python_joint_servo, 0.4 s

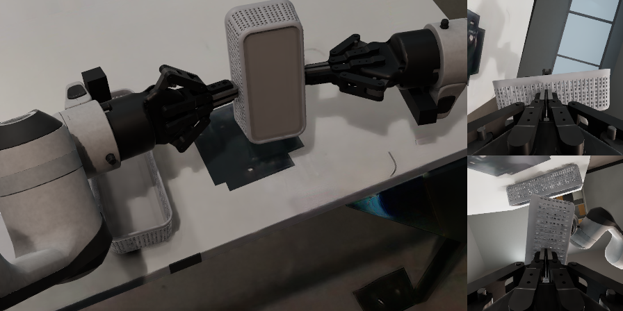R joints -33 45 15 -90 71 89 17, 669 -231 163, 14 99 -4, -95 15 26, 1. L joints 13 43 -31 -98 -89 122 -11, 674 -104 164, 17 -98 -6, 28 -1 96, 1. Camera 144 43 859, 52 -16 -84, -29 -96 0
right.servo_j([-0.577, 0.783, 0.271, -1.576, 1.237, 1.560, 0.294])
right.gripper.move(0.001)
left.servo_j([0.228, 0.752, -0.546, -1.707, -1.559, 2.121, -0.198])
left.gripper.move(0.001)

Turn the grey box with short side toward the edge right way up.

right.servo_j([-0.566, 0.923, 0.317, -1.356, 1.086, 1.374, -0.042])
right.gripper.move(0.000)
left.servo_j([0.228, 0.851, -0.515, -1.557, -1.319, 1.885, 0.107])
left.gripper.move(0.000)
